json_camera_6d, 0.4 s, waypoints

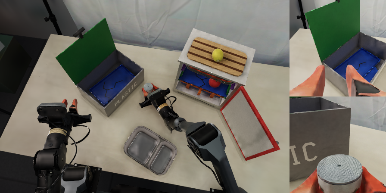R 17 -41 1039, -49 -69 54, 87 -45 21, 43. L -258 23 715, -2 -67 75, 100 0 2, 26. Camera 970, 0 -43 -90
{"right": {"position": [0.017, -0.041, 1.039], "rotation": [-0.100, -0.568, -0.817, 0.868, -0.452, 0.208], "gripper": 0.043}, "left": {"position": [-0.258, 0.023, 0.715], "rotation": [0.012, -0.746, -0.666, 1.000, -0.003, 0.022], "gripper": 0.026}}

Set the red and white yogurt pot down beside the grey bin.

{"right": {"position": [0.015, -0.041, 1.047], "rotation": [-0.097, -0.553, -0.828, 0.863, -0.461, 0.207], "gripper": 0.038}, "left": {"position": [-0.257, 0.023, 0.715], "rotation": [0.013, -0.746, -0.666, 1.000, -0.003, 0.023], "gripper": 0.027}}
